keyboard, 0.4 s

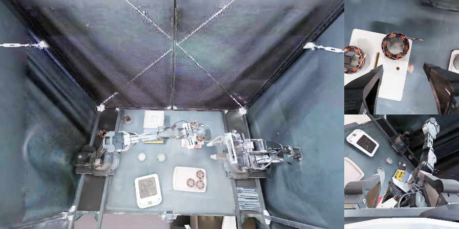R 199 747 171, -89 46 3, -33 -69 65, 65. L 160 962 299, 59 80 10, 19 -1 -98, 64. Camera 1151, 1 90 44, 100 -1 0

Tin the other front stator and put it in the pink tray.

L> d5 f8 w6
